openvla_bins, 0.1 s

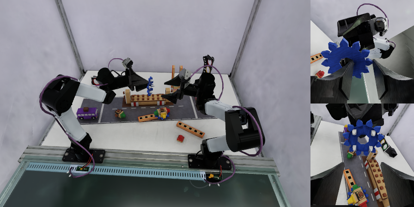R 48 -68 881, -98 -19 9, 21 -87 45, 71. L -40 -98 868, 97 -21 -14, -20 -28 -94, 36. Camera 819, -1 -73 -69

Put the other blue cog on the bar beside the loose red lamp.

128 128 128 128 128 128 205 128 128 128 128 128 127 0
